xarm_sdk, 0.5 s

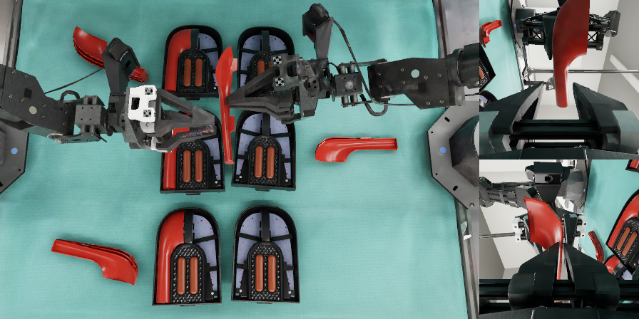R 33 -9 213, -8 98 -17, 1 -17 -99, 4. L -5 29 216, 0 -100 1, 3 1 100, 39. Camera -192 -10 791, 23 -1 -97, 1 -100 1
right.set_servo_cartesian([32.7, -9.2, 212.7, -99.7, 0.4, 4.6])
right.set_gripper_position(49)
left.set_servo_cartesian([-4.5, 29.2, 216.1, 89.3, 1.6, 0.0])
left.set_gripper_position(503)

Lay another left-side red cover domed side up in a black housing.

right.set_gripper_position(0)
left.set_servo_cartesian([-0.5, 10.8, 221.4, 88.0, 2.6, 0.5])
left.set_gripper_position(488)
